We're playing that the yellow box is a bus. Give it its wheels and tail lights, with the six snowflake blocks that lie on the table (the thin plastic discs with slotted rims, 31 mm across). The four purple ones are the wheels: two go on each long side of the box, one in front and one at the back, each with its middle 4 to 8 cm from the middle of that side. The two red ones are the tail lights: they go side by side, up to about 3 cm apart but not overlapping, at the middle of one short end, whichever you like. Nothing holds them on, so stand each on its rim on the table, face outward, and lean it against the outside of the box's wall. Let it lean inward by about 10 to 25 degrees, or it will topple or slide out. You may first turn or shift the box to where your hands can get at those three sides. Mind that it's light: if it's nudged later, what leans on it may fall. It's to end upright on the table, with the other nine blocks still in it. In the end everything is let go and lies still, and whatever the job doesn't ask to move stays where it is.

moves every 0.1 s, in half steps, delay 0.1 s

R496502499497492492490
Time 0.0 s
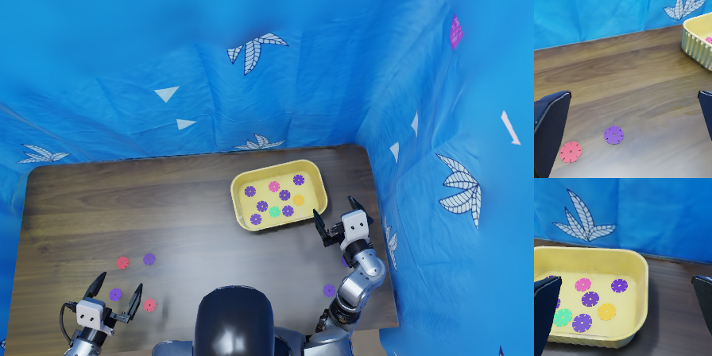C571 R536726311465530589594508534081e538737242 L420727269529527592596498470082e440735206

R491504497493486483490
R470510491485466462485
R453518486481452449490
R444524482476444435485
R438528481476442433490
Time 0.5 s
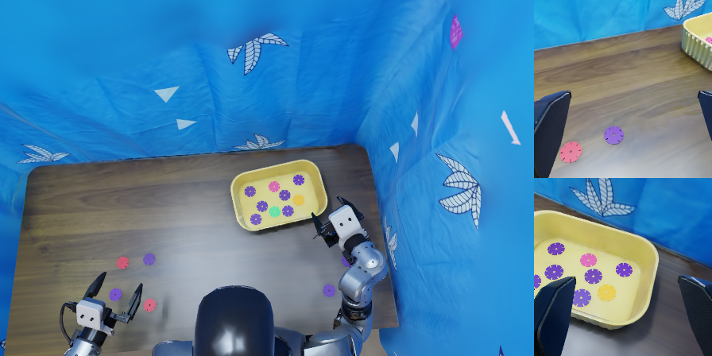C571 R531727309456546577583488554061e548732245 L420727269529527592596498470082e440735206

R440532482473446430485
R444536482473450428490
R454540484475456427489
R463542484475460431494
R472544489475466431500e473404578
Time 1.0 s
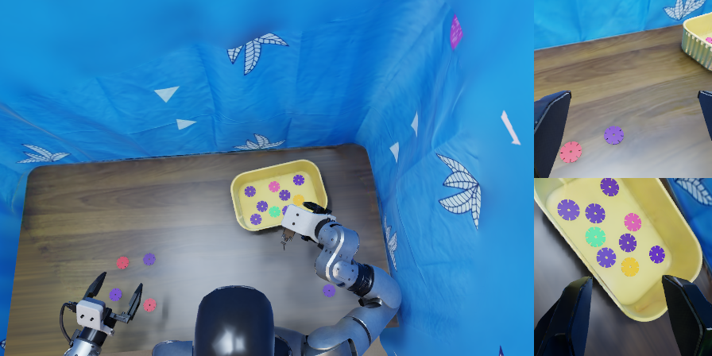C571 R517732306464580548538465586041e557713260 L420727269529527592596498470082e440735206

R478546490473468430500e453406576
R481556487468470426500
R484560491468470424500
R491556496471474432500
R498550500477480441500
